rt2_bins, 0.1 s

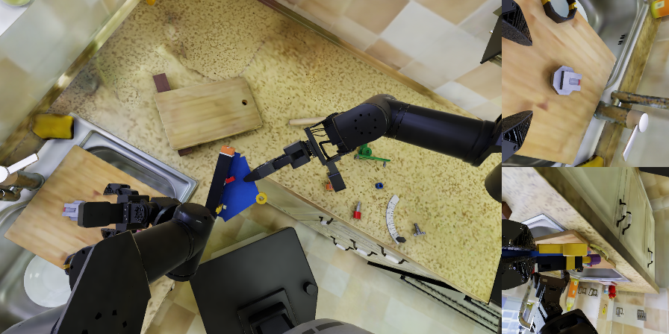R 425 -37 152, -8 91 -40, -21 37 90, 6. L 480 341 72, 28 68 -68, 94 -34 5, 83. Camera 363 79 799, 13 -20 -97, -36 -92 14

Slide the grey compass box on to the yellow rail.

0 129 129 128 127 127 128 255 129 130 128 131 128 126 22
